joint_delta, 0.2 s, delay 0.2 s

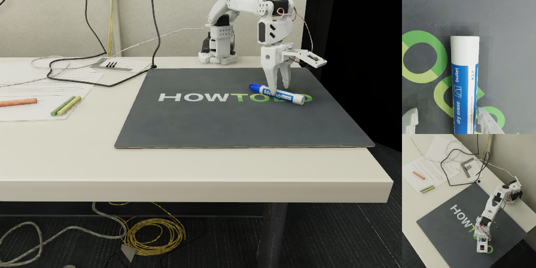R joints -40 50 -51 84 119, 219 187 21, 8 9 -99, 91 -42 3, 46. Camera 878 221 268, -84 -25 -48, -29 96 -1

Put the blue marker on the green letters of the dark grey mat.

R502368482589502501
